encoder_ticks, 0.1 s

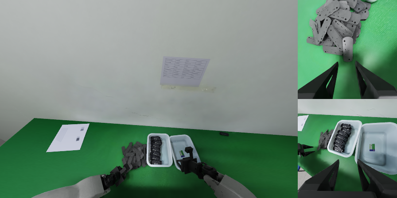R joints 16 -47 27 116 -61 -31 -19, 400 -170 230, 55 39 -74, 28 -92 -27, 51. L joints 22 56 -83 -91 38 15 -11, 377 241 48, 46 -28 -84, -76 -62 -21, 46. Torso joints -63. Base. Camera 155 60 985, 76 -1 -65, 0 -100 2
2230,1518,2355,3370,1359,1695,1835,51,2297,2690,1099,1011,2478,2217,1918,46,-63,0,0,2048

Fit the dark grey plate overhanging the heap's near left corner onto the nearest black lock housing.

2230,1518,2355,3370,1359,1695,1835,50,2297,2683,1099,1015,2478,2217,1913,46,-63,0,0,2048
